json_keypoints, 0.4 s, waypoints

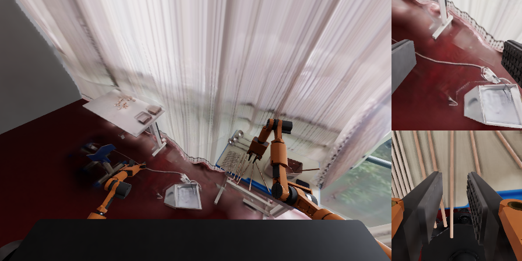R 545 -362 125, 2 -2 -100, -63 -78 1, 22. L 553 400 71, 75 2 -67, 2 -100 0, 72. Base. Camera 56 1 883, 71 1 -70, 0 -100 -1
{"right": {"points": [543.0, -358.7, 244.8, 558.0, -345.3, 124.7, 531.9, -377.9, 125.0]}, "left": {"points": [464.1, 398.5, 150.6, 554.4, 354.3, 70.6, 552.5, 446.4, 70.5]}, "base": [0.0, 0.0, 0.000]}

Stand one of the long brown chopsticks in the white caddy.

{"right": {"points": [551.0, -362.3, 201.5, 563.9, -346.2, 81.6, 538.4, -378.1, 81.5]}, "left": {"points": [464.0, 398.3, 150.6, 554.4, 354.3, 70.5, 552.5, 446.4, 70.6]}}
